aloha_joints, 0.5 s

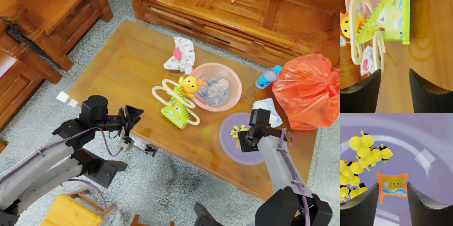R joints 11 119 83 -48 19 69, 395 -261 238, 17 -30 -94, -86 -50 1, 41. L joints -7 53 29 -17 39 96, 272 197 367, 51 -69 -51, -58 16 -80, 41. Camera 151 -3 986, 29 14 -95, 44 -90 0
[-0.124, 0.920, 0.503, -0.288, 0.676, 1.679, 0.47, 0.190, 2.068, 1.450, -0.831, 0.334, 1.208, 0.47]

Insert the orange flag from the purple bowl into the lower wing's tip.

[-0.065, 1.369, 1.085, -0.663, 0.796, 1.822, 0.42, 0.190, 2.068, 1.450, -0.831, 0.334, 1.208, 0.40]
